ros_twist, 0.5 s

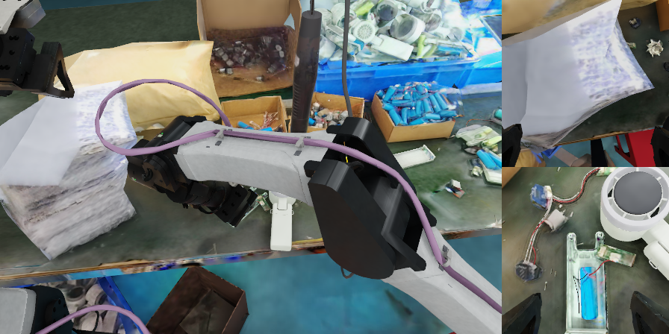R 291 87 64, 51 -30 -81, -61 -78 -10, 63. L 272 353 314, 45 0 -89, -2 -100 -1, 90. Camera -81 4 569, 66 10 -75, 9 -99 -4

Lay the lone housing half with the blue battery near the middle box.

right_twist: {linear: {x: 0.013, y: -0.004, z: -0.074}, angular: {x: -0.02, y: 0.00, z: -0.01}}
right_gripper: {position: 0.062}
left_twist: {linear: {x: 0.000, y: 0.000, z: 0.000}, angular: {x: 0.00, y: 0.00, z: 0.00}}
left_gripper: {position: 0.090}
